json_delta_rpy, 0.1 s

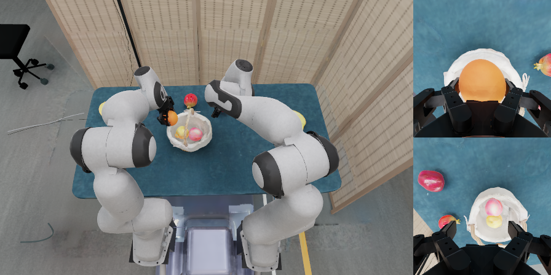R 528 -22 266, 7 28 -96, -97 22 0, 85. L 516 204 183, -6 -24 -97, 98 -21 0, 67. Camera -168 0 1268, 47 1 -88, 4 -100 1

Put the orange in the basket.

{"right": {"position": {"x": 1.7, "y": -4.2, "z": 4.8}}, "left": {"position": {"x": -0.1, "y": -6.0, "z": -0.6}, "rotation": {"roll": -0.3, "pitch": 0.1, "yaw": 0.4}, "grip": 0.33}}
